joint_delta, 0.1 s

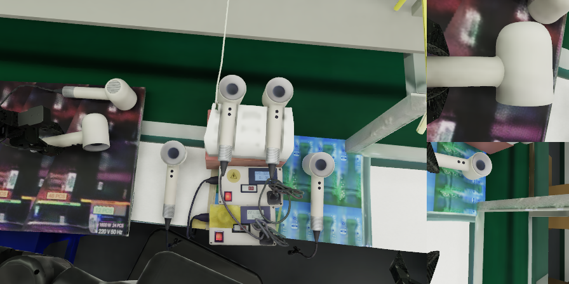R joints 9 -12 -44 -130 21 51 84, 382 -437 270, 75 33 -57, 40 -92 -1, 95. L joints 89 74 55 -90 28 0 -47, 246 565 108, 21 -29 -94, -82 -57 -1, 40. Camera 173 5 1148, 26 12 -96, 43 -90 0

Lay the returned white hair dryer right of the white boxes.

R501501501499503498502497 L498421600396492576422460
